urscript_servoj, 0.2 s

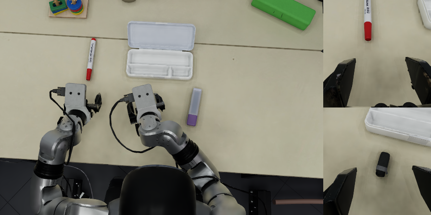R joints -44 6 30 1 59 60 -61, 319 70 51, 71 25 -66, 34 -94 1, 66. L joints -15 45 9 -23 -66 65 24, 317 228 56, 77 -1 -63, -1 -100 1, 60. Camera 66 -3 933, 25 2 -97, 8 -100 0
servoj([-0.7692, 0.0999, 0.5308, 0.0112, 1.0356, 1.0390, -1.0642]) # right
rq_move(51) # right
servoj([-0.2547, 0.7781, 0.1645, -0.4020, -1.1592, 1.1334, 0.4261]) # left
rq_move(68) # left

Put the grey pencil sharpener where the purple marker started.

servoj([-0.7731, 0.0989, 0.5362, 0.0243, 1.0279, 1.0279, -1.0532]) # right
rq_move(54) # right
servoj([-0.2404, 0.7869, 0.1879, -0.3979, -1.1539, 1.1218, 0.4236]) # left
rq_move(67) # left
